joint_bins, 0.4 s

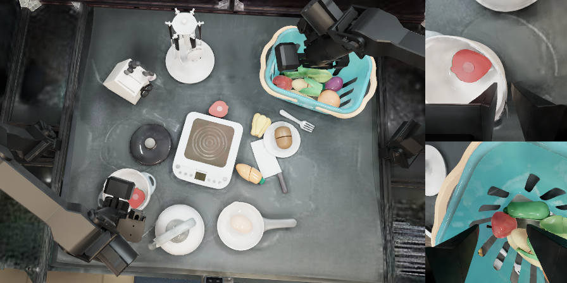R joints -42 88 66 -48 -8 40, 199 -183 108, 11 35 -93, 22 -92 -32, 59. L joints -41 99 66 -62 -7 -29, -176 244 46, 15 -3 -99, -95 26 -16, 17. Camera -169 13 908, 21 1 -98, 3 -100 0

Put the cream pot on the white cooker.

128 128 128 128 128 128 174 128 126 133 122 128 128 0
